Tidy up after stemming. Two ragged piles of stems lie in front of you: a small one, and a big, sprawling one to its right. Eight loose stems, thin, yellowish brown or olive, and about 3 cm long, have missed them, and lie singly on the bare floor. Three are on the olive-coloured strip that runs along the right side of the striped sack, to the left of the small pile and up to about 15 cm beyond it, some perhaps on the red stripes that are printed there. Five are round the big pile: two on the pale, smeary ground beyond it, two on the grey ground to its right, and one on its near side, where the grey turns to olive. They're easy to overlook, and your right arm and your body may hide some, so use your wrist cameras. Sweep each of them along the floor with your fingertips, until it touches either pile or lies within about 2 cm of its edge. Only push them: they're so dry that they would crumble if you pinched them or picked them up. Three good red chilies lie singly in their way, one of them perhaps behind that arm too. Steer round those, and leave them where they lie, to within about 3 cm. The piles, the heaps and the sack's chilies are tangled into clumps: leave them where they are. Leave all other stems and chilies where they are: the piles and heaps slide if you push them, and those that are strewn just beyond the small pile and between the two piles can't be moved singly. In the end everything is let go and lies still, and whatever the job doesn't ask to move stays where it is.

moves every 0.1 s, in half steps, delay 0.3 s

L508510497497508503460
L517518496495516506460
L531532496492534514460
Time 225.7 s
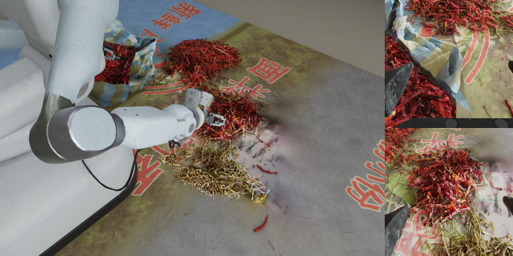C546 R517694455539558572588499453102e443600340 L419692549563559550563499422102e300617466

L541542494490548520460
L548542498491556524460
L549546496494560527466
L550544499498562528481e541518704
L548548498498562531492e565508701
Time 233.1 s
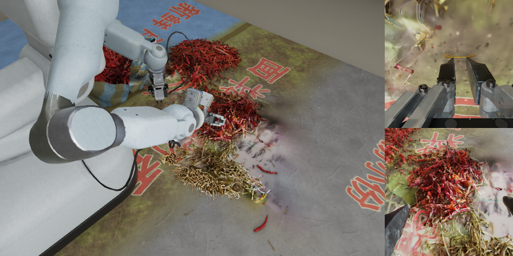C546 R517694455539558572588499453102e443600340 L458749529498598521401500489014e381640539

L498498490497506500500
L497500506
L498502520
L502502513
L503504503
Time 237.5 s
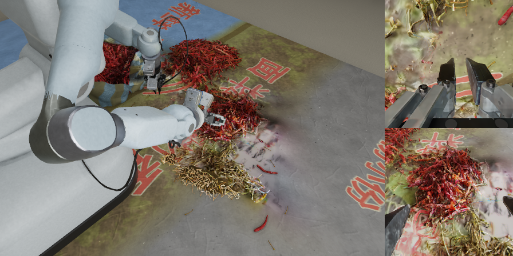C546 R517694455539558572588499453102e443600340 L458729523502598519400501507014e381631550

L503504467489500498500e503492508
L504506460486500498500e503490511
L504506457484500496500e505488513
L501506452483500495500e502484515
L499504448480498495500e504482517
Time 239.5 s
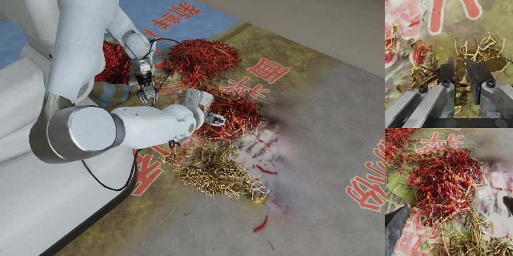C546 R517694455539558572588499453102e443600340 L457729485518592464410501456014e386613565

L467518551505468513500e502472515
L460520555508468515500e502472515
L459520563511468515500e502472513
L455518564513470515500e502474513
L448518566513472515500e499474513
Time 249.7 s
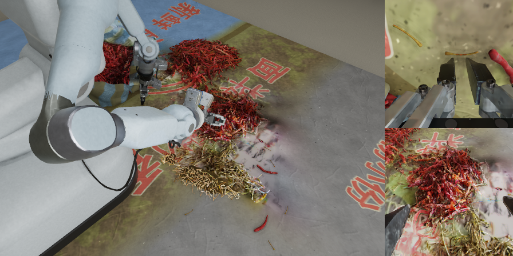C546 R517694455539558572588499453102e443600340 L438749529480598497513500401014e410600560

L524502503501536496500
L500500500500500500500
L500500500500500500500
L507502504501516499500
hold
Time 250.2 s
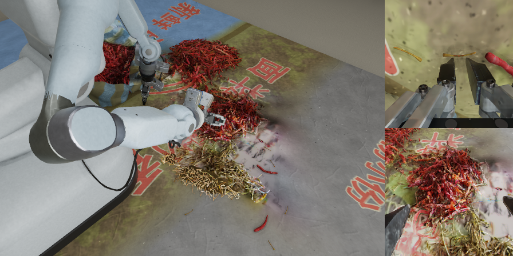C546 R517694455539558572588499453102e443600340 L439749528480598499501499400014e414599558

L502500504
hold
hold
hold
hold
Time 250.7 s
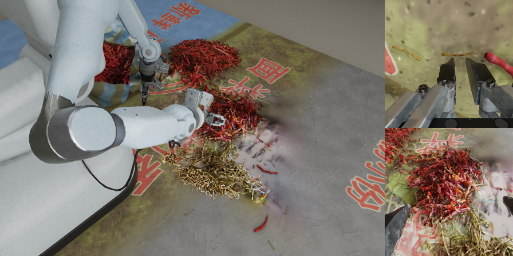C546 R517694455539558572588499453102e443600340 L440749528480598500496500400014e414599558

L500498500
hold
L493498505500506500500
L485498511501512499500
L489500506501508499500
L497502500e513492495
L506504497e517494491
L509504502
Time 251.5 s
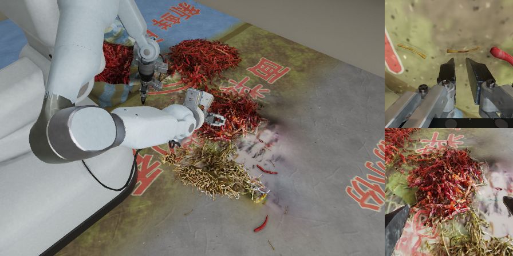C546 R517694455539558572588499453102e443600340 L438749530481598503491501400014e414598558

L511502502
L516502501
L520502499
L520502496
L521502495497508497500
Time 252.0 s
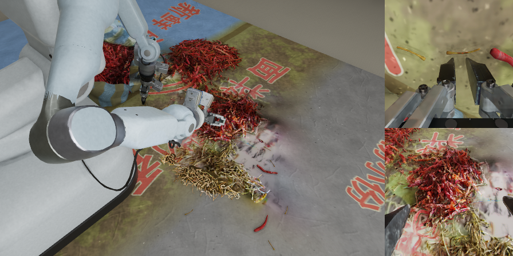C546 R517694455539558572588499453102e443600340 L440749530481598503490501400014e417597557

L521502492498518496500
L524502492498528496500
L528502490498534496500
L533502487498536493500
L536502484497536492500
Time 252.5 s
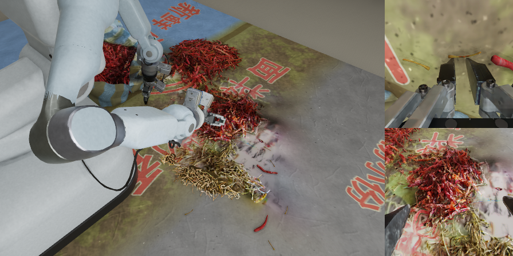C546 R517694455539558572588499453102e443600340 L442749530480598505474500403014e420597554

L540502480495534490500
L544502478495534490500
L500500500500500500500
L500500500500500500500
L506504508500510497500
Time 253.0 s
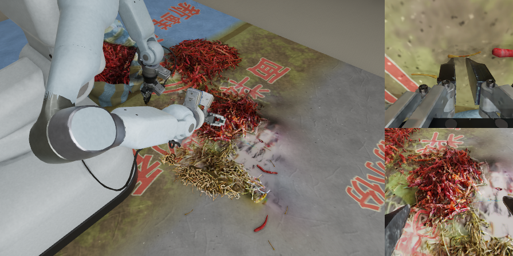C546 R517694455539558572588499453102e443600340 L446749530485598510448501415014e424595551

L512500492
hold
hold
hold
L498500496494512492500
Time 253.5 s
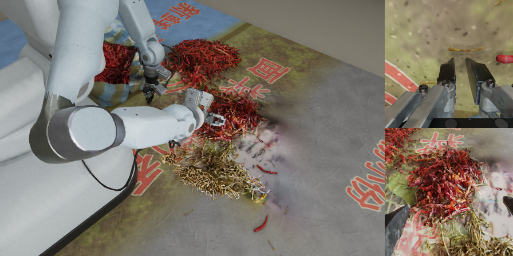C546 R517694455539558572588499453102e443600340 L446749530485598510448501415014e424595552

L497500492489524485500
L491502492493514493500
L493502490
L502502489e490512505
L507502487e489514503
L511502483
L515502481
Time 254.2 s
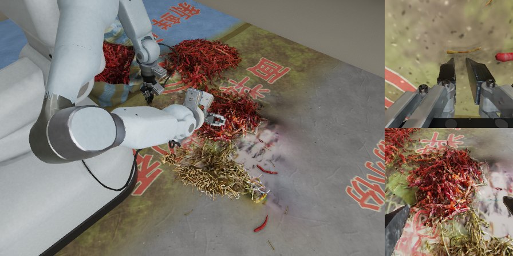C546 R517694455539558572588499453102e443600340 L447749529492599507439501421014e423593553

L513502480497506497500
L513502480496512496500
L513502480497518497500
L517502475497522497500
L519502471494522497500e503506494
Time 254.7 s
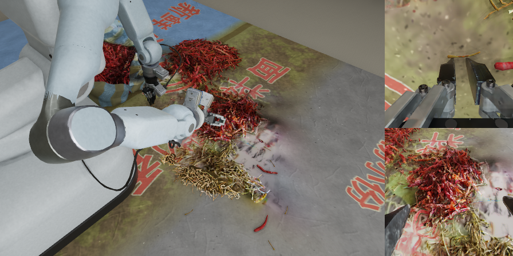C546 R517694455539558572588499453102e443600340 L449749528493599507436501423014e423595553

L521502468493524496500e497510497
L523502464493520493500
L524502459493520493500
L517500467493514496500
L512496473493506496500
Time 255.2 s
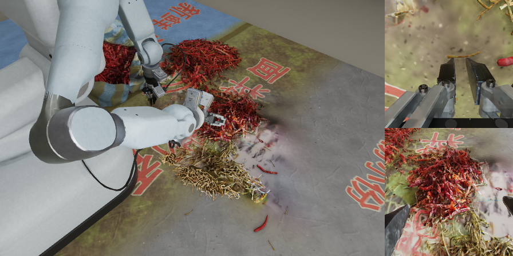C546 R517694455539558572588499453102e443600340 L450749527494599508422501437014e424594552

L500498489494502497500e477508519
L490500505e470512524
L490504502
L500504489
L505504486
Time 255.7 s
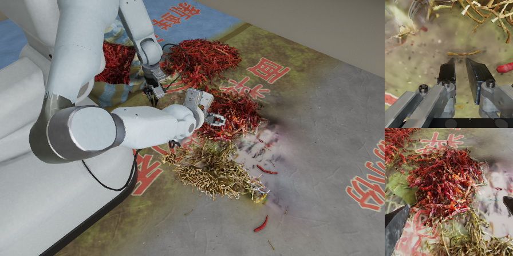C546 R517694455539558572588499453102e443600340 L452749526497600506418501442014e423594553

L508502486
L510502480
L510502477e494516497
L509502476499510499500e498514496
L508502477496520499500
